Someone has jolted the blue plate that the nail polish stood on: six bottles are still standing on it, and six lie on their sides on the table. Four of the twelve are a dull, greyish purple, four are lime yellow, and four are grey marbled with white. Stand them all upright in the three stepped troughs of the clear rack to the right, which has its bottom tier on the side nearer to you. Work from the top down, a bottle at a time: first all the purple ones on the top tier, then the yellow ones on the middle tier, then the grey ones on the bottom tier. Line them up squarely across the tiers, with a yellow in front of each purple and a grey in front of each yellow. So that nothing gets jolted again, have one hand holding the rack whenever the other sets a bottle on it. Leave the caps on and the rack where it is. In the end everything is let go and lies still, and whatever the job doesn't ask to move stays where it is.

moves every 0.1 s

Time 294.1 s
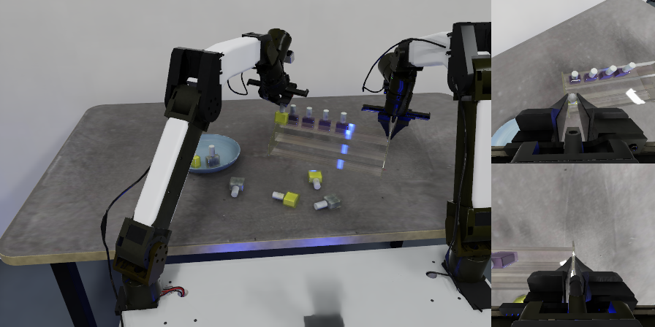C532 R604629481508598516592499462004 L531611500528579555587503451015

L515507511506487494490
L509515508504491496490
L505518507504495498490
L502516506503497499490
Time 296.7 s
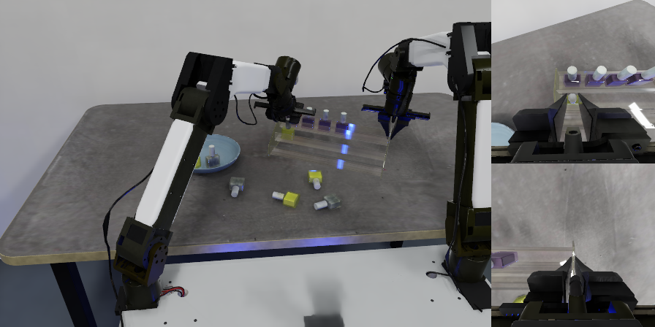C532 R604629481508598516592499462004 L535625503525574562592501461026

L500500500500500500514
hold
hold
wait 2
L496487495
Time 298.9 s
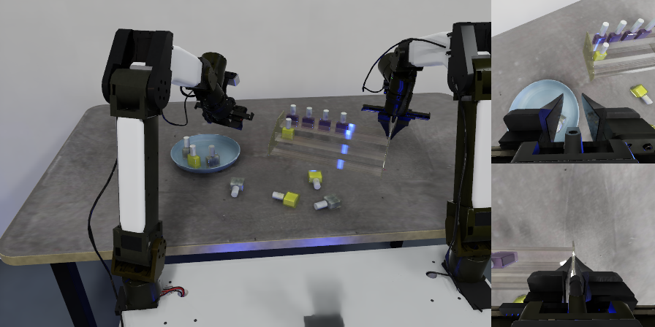C532 R604629481508598516592499462004 L496620483534578553585499447034

L476500489501506498500
L476500489502506498500
L476500489502506498500
L476500489502506497500
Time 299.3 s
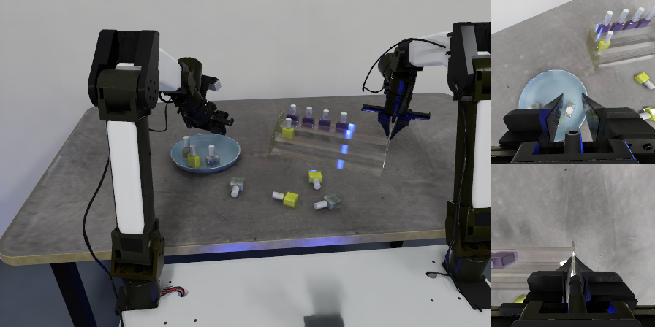C532 R604629481508598516592499462004 L485621479537577551582499443034

L476500489502506497500
L476500488502506497500
L476500488503506498500
L480500489503506497500
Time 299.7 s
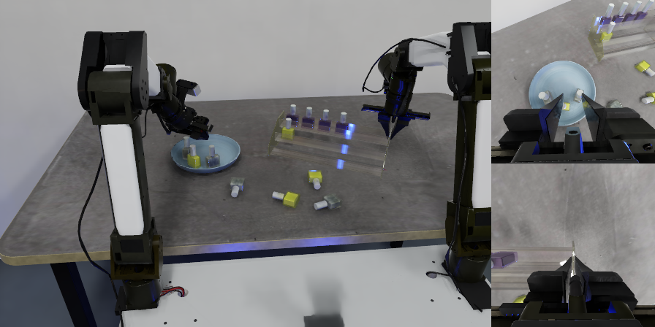C532 R604629481508598516592499462004 L474622475541575551579498439034

L483499490503506497500
L489498492503506497500
L493497494503505497500
L496498494503505497500
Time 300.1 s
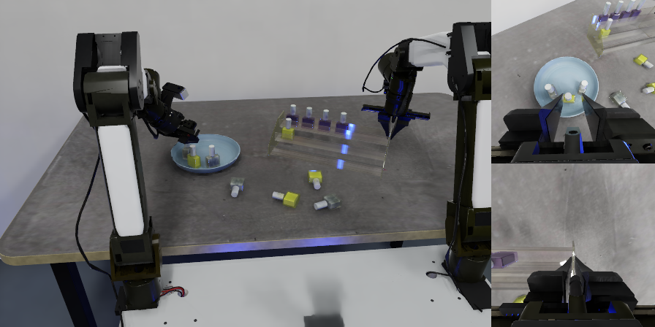C532 R604629481508598516592499462004 L469623473545573551576498435034

L496498495503505497500
L496497496504505497500
L496497496504504496500
L495497496504504496500
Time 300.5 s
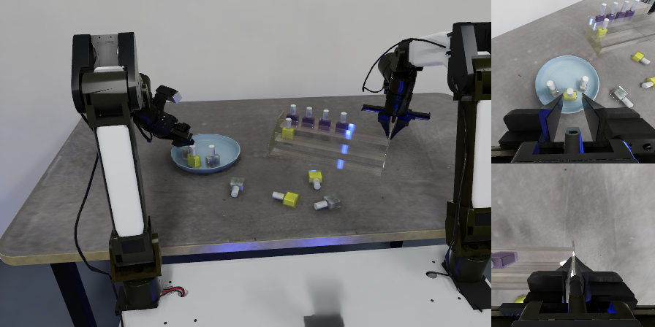C532 R604629481508598516592499462004 L467624472548570552574499433034

L495497496504504497500
L496497496504504497500
L496497496504504497500
L496497496505504497500
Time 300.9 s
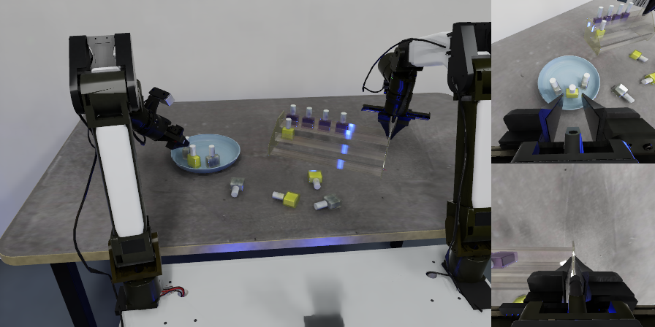C532 R604629481508598516592499462004 L463624470552567553572500430034

L496497496504504497500
L499496497503503497500
L499497497503503497500
L498498496504503497500
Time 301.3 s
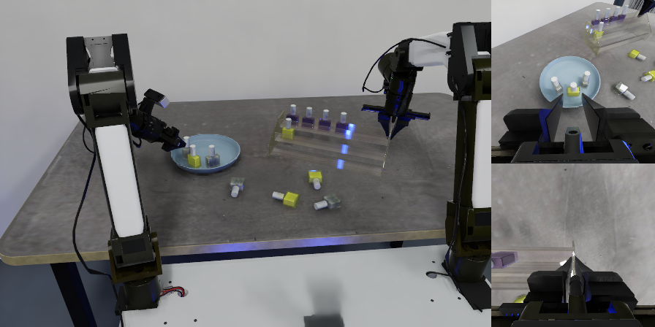C532 R604629481508598516592499462004 L461624470554564555570501429034

L498498496503502497500
L501497498502502498500
L503496499
L503496498
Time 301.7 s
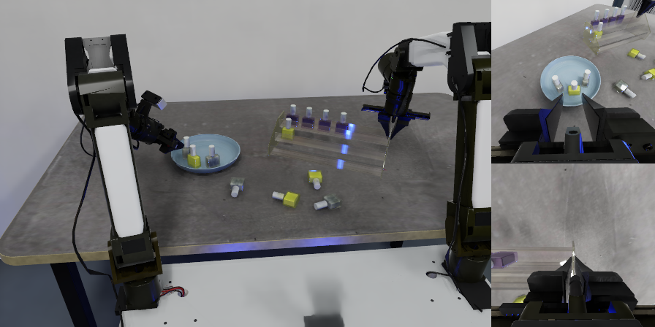C532 R604629481508598516592499462004 L460624469555563555570502429034

L503496498
L503496499
L502497499
hold
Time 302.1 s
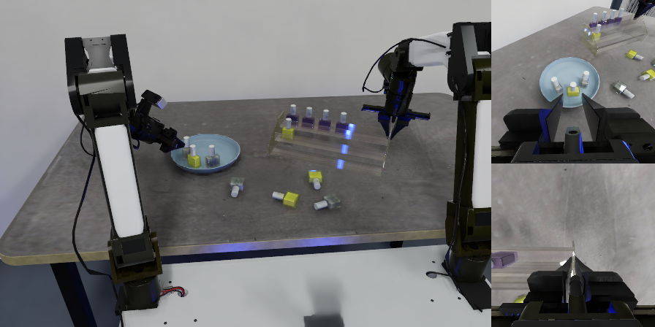C532 R604629481508598516592499462004 L461623469556562555569502428034

hold
hold
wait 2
L505506505
L511512510500498500500
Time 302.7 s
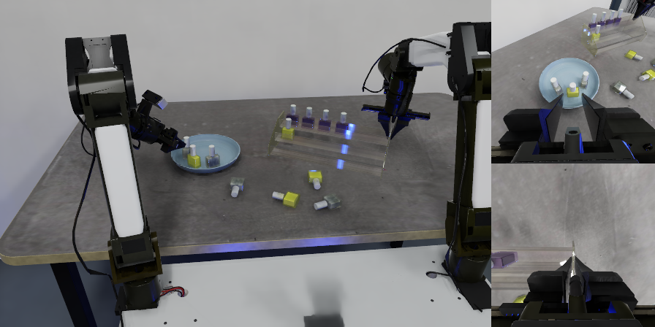C532 R604629481508598516592499462004 L463624470557561555569502427034

L514516513
L512516514
L509513513
L507511510
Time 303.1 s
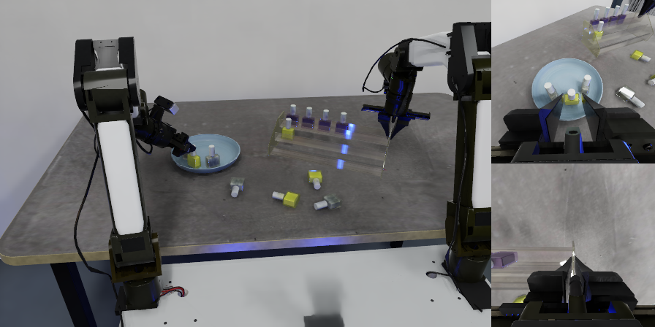C532 R604629481508598516592499462004 L467629474556561555569501428034

L505509508
L503507507
L502505505
L501504505
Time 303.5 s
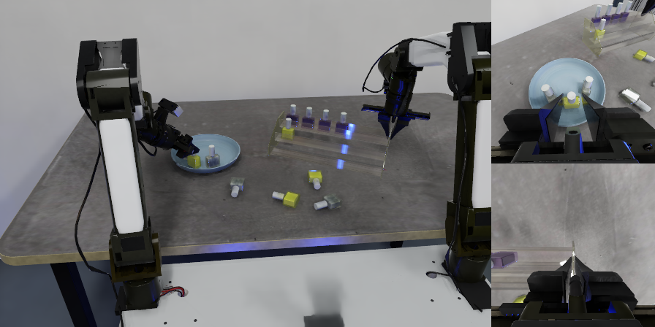C532 R604629481508598516592499462004 L469631476556561555569501428034

L500503504500498501474
L500502503500498501474
L499502502500499501486
L499502501500499501493
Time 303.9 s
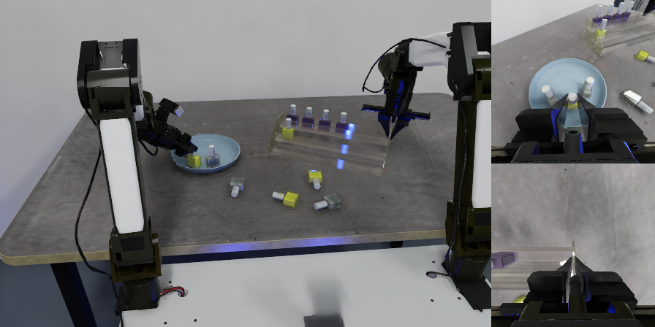C532 R604629481508598516592499462004 L469631476556561556570501429015

L499502501500499500493
L499502501500499500493
L500492501
L500483500
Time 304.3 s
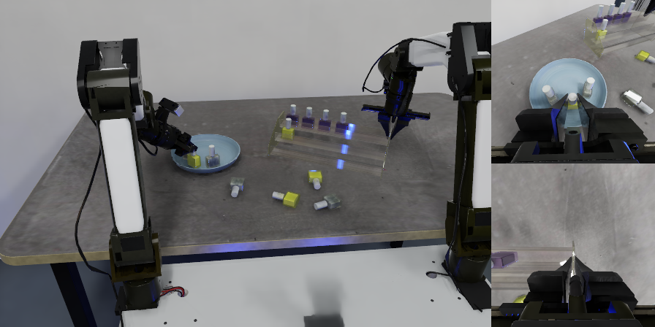C532 R604629481508598516592499462004 L469630476555562556570501429015

L502467500
L504457500
L504472499
L502491498
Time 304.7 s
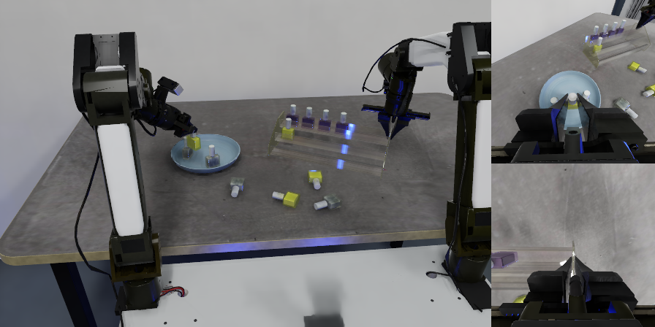C532 R604629481508598516592499462004 L470618477555561557570503429015

L501502498
L500501499
L500500500
hold
L500492500
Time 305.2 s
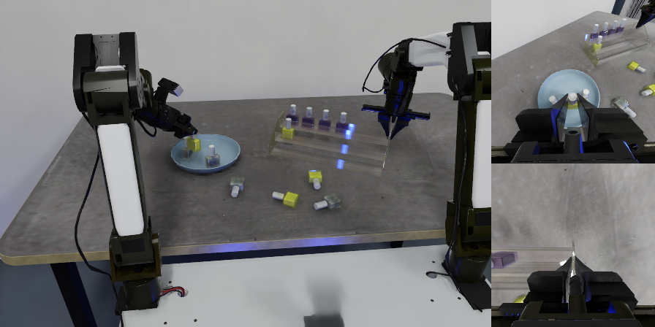C532 R604629481508598516592499462004 L470618477555562556570501429015

L500484500
L503474501500499501490
L507470501
L512468502498499501490
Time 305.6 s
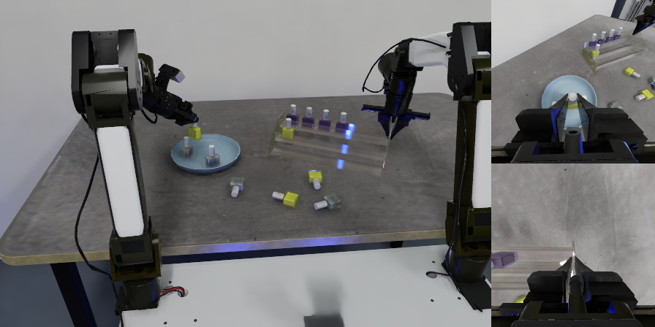C532 R604629481508598516592499462004 L472609477554562556571502429015

L515468502497498501490
L520476503497497502490
L523483504497496502490
L525491506497496502490
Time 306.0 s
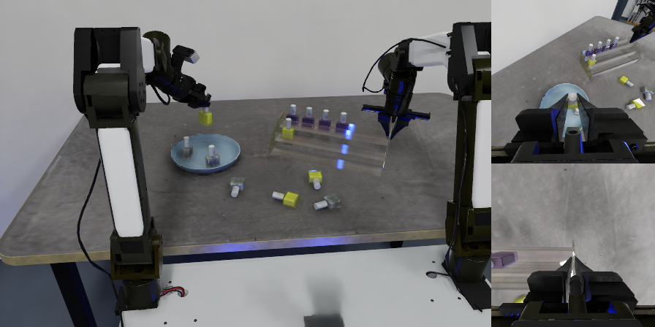C532 R604629481508598516592499462004 L480600479551565556572502431015

L525494507497495502490
L526497508497495502490
L526497508498495502490
L525497509499494502490
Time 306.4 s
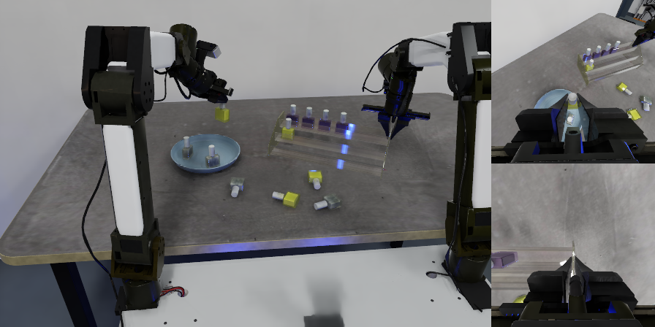C532 R604629481508598516592499462004 L491599482547569556576502435015

L525497509499494501490
L526497509500494501490
L526498510501494501490
L526498511501494501490
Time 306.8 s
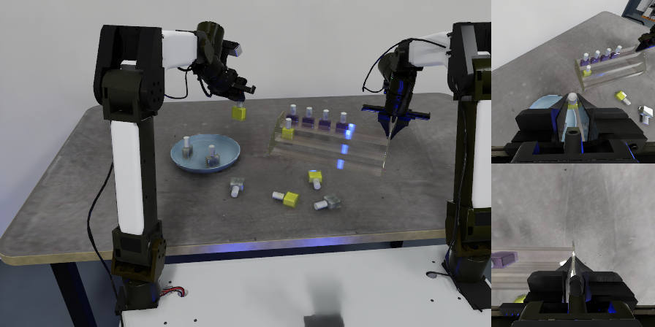C532 R604629481508598516592499462004 L502599484542570557579502439015

L526497511502493500490
L526498510502493500490
L526498511502493500490
L526498512503494499490
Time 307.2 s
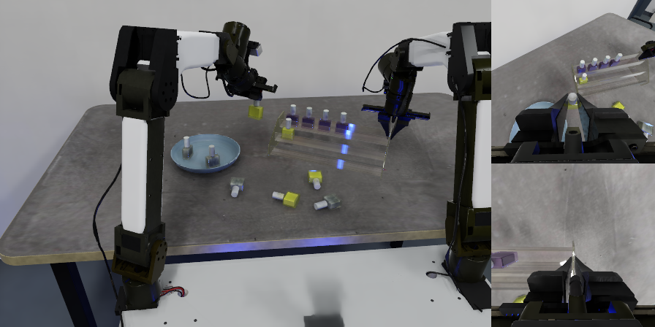C532 R604629481508598516592499462004 L513600487538570560583503444015

L526498511503494499490
L526499511503494499490
L527500511503494499490
L526500511503494498490
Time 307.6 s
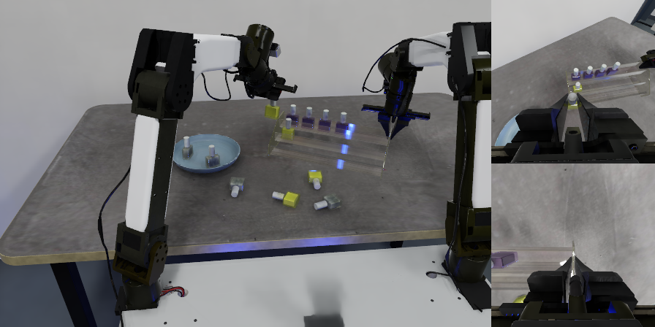C532 R604629481508598516592499462004 L524601491535569563586503449015

L526500511503494498490
L526501511504494498490
L526503511504494498490
L526504511504494497490
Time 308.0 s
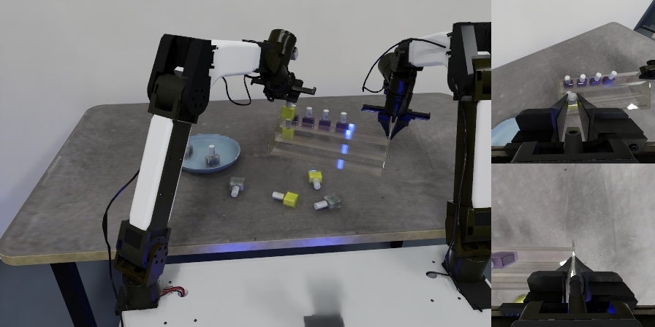C532 R604629481508598516592499462004 L535604494533567567589503454015

L525505511504494497490
L522508510504494497490
L519511509503495497490
L514514509503496498490
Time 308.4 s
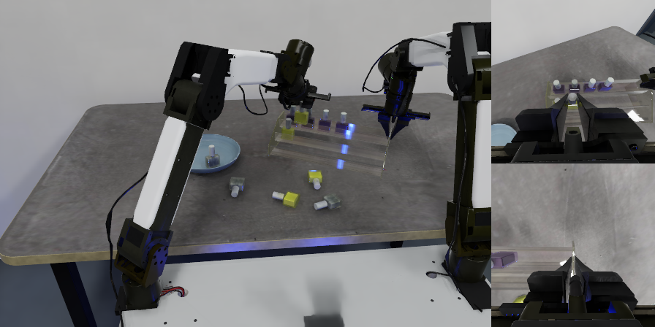C532 R604629481508598516592499462004 L544609496531564570591501458015

L510516508503496498490
L506519506503497499490
L502521504502498499490
L500519504
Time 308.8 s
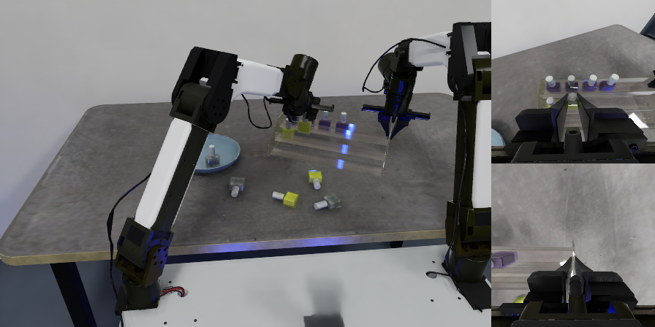C532 R604629481508598516592499462004 L546616497531563571592501460015

L500514505
L500510505
L499509504
L499508503
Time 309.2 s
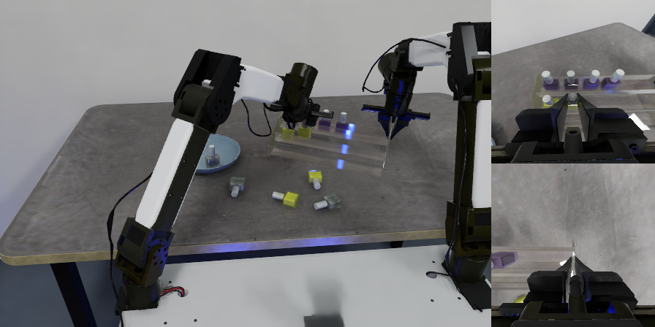C532 R604629481508598516592499462004 L546621497531563571592501460015

L499507503
L499507504
L499508503
L498507503
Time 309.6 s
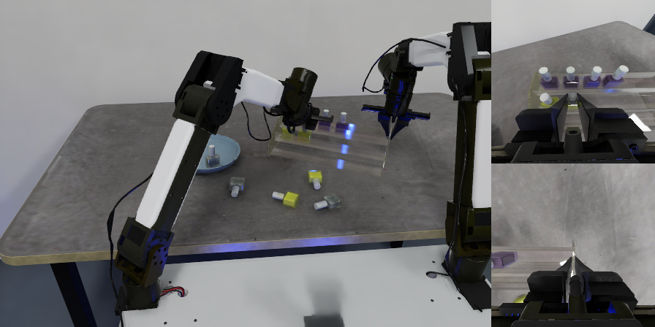C532 R604629481508598516592499462004 L546624497531563571592500460015

L498504503
L498501503
L498501503
L498501503
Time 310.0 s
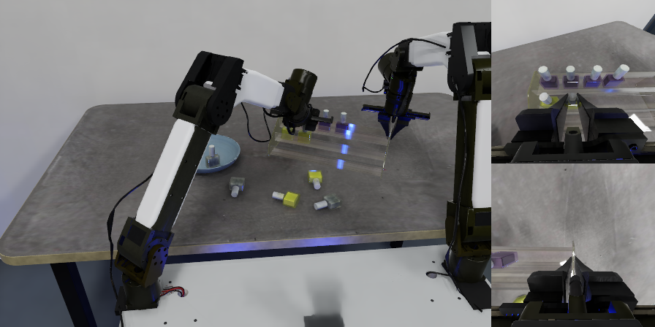C532 R604629481508598516592499462004 L546624497531562572592500460015

L498501503
L498501503
L498501502
L498501501
hold
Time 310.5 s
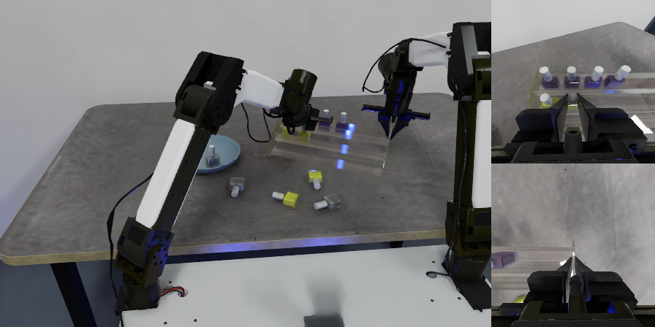C532 R604629481508598516592499462004 L546624498531562572592501461015

hold
hold
L500501500500499500519
L500501500500500500519
L500501500500500500514
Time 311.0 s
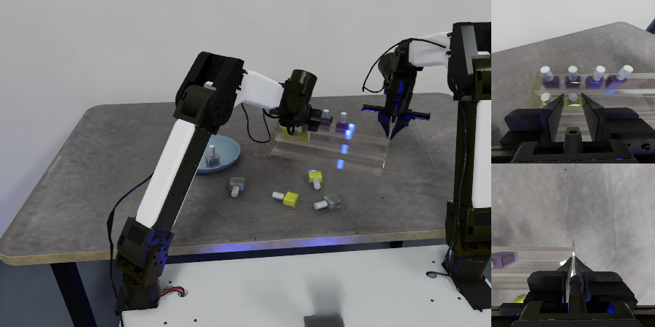C532 R604629481508598516592499462004 L546624498530562573592501461033

hold
hold
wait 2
L499488493500502502500
L496476486501503503500
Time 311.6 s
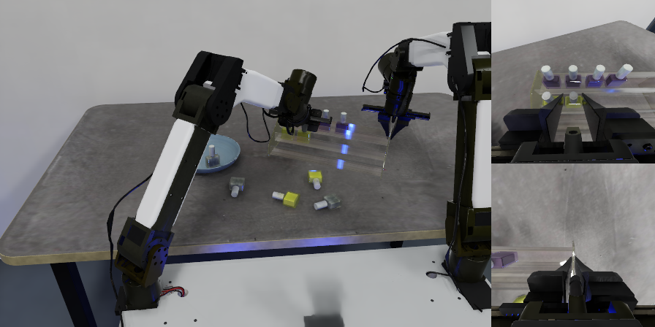C532 R604629481508598516592499462004 L545623497530562572592502461034

L498477480501507509500
L500486479502511514500
L500501477501514518500
L499504477502514519500
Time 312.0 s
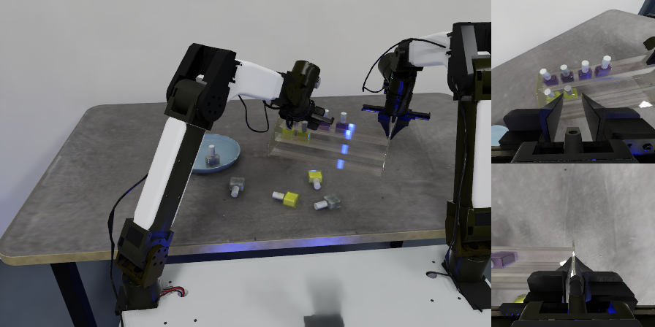C532 R604629481508598516592499462004 L545619489529566569584517448034

L500502478503514518500
L501502478503514517500
L501503478502515517500
L501503478502515517500
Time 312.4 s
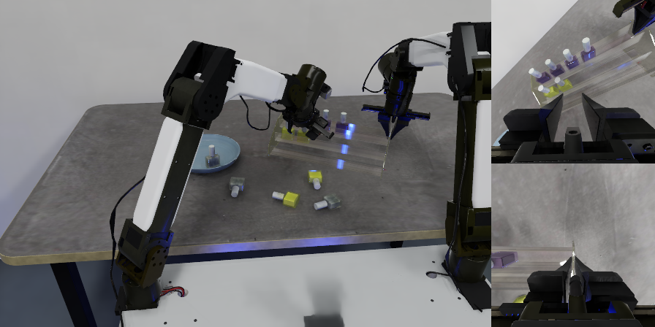C532 R604629481508598516592499462004 L546621480528570566568534435034

L501503479502515517500
L500504479502515517500
L500505478502516517500
L500505478502516516500
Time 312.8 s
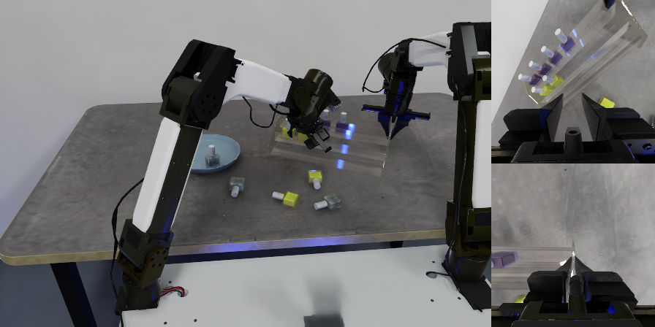C532 R604629481508598516592499462004 L546623472526574562545547424034

L501504479502516516500
L501504479502516516500
L501505478502516516500
L501505478502516515500
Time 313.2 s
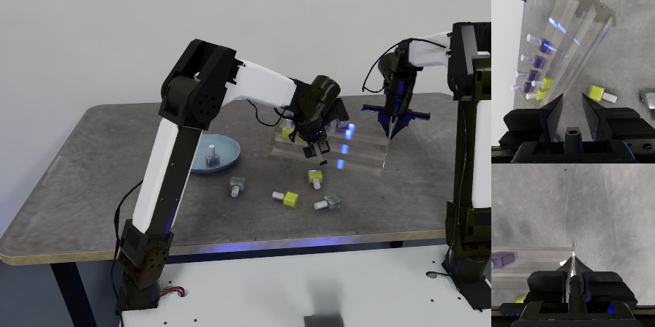C532 R604629481508598516592499462004 L547626464523578558519555419034

L501505479501517515500
L501504480501517515500
L500504482501517515500
L500504484501517515500
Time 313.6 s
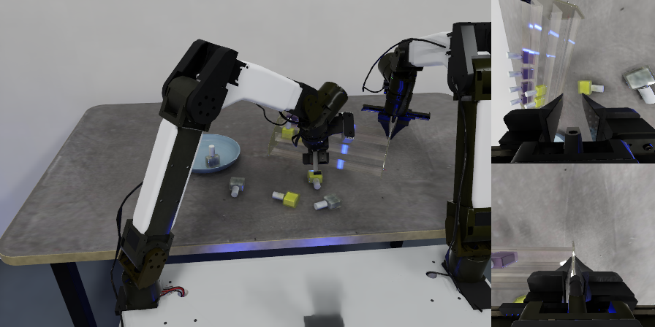C532 R604629481508598516592499462004 L547628457521581554491557418034

L499502488501517515500
L499501490501517515500
L500501492501518514500
L500502492500518514500
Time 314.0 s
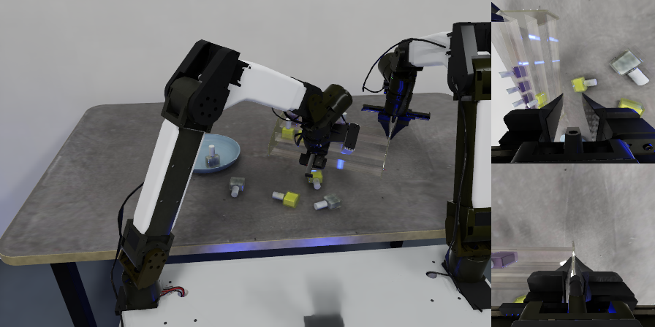C532 R604629481508598516592499462004 L547629454518584552464554424034

L500502492500518514500
L500501492500518514500
L500502492500519514500
L500502492499519514500
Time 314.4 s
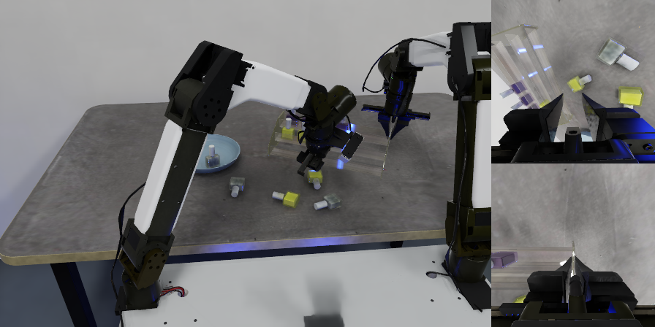C532 R604629481508598516592499462004 L547630452514586548439546435034

L500502491499519514500
L500501491499519514500
L499502491499519514500
L499502491499519514500
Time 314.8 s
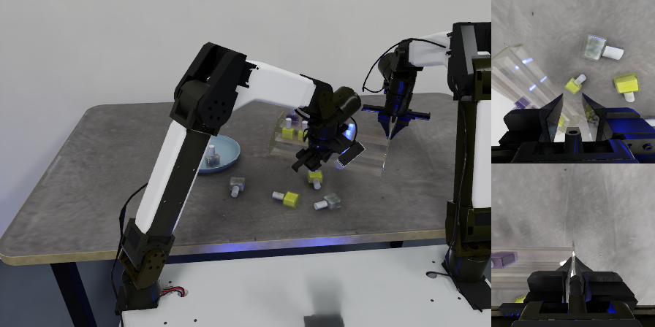C532 R604629481508598516592499462004 L546631450511589545420534452034

L499502491499519514500
L499502492499519513500
L499502492498519513500
L498502492498520513500
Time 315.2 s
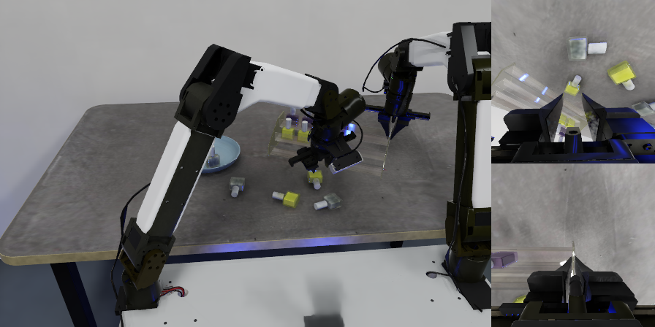C532 R604629481508598516592499462004 L546632449507590542406521472034

L498502490498520514500
L499502490498520514500
L499502490498520513500
L497502491497520513500
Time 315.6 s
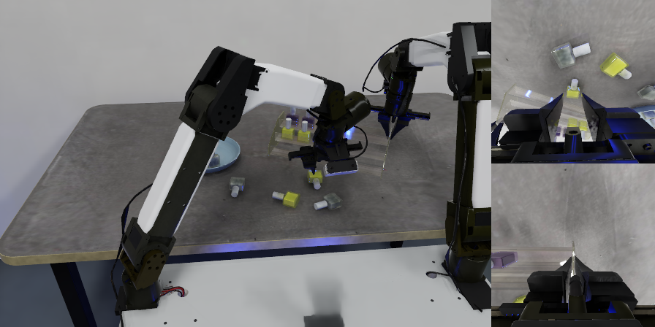C532 R604629481508598516592499462004 L547632446504592539400506495034

L497501494498513509500
L497501495498506505500
L498500496499502503500
L498500497
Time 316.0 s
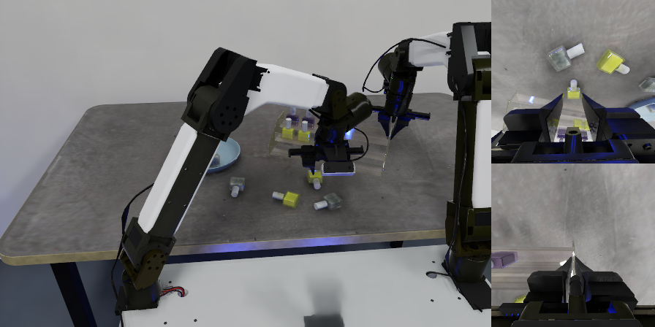C532 R604629481508598516592499462004 L547632446502592539400502503034

L498499497
L497500497
L498500497
L499500498
